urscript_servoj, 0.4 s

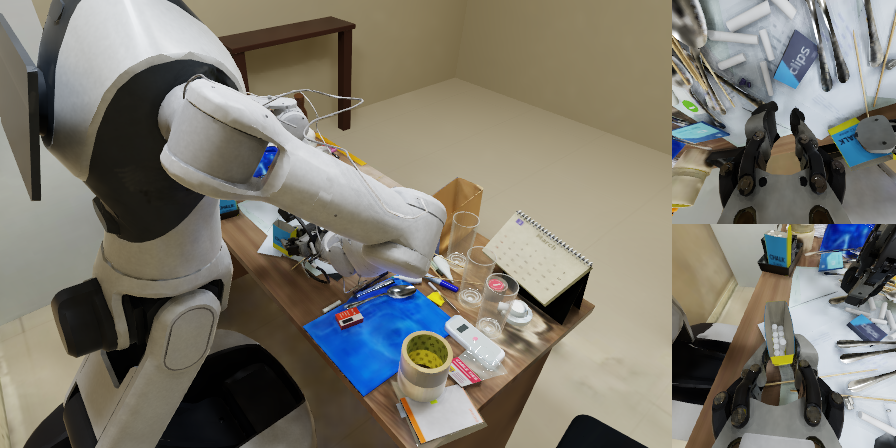R joints -25 -55 -27 -84 -54 -21 -23, 241 38 57, -16 91 -38, 99 17 0, 28. L joints 56 -61 -39 -96 47 27 -86, 352 150 60, 3 -6 -100, -32 -95 4, 16. Camera -190 -734 784, 48 63 -61, 80 -60 0
servoj([-0.4444, -0.9577, -0.4717, -1.4729, -0.9465, -0.3670, -0.4078]) # right
rq_move(196) # right
servoj([0.9710, -1.0570, -0.6891, -1.6813, 0.8250, 0.4649, -1.4963]) # left
rq_move(222) # left

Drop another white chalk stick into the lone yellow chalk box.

rq_move(204) # right
servoj([0.9041, -1.0548, -0.6246, -1.6148, 0.7952, 0.5312, -1.4866]) # left
rq_move(219) # left
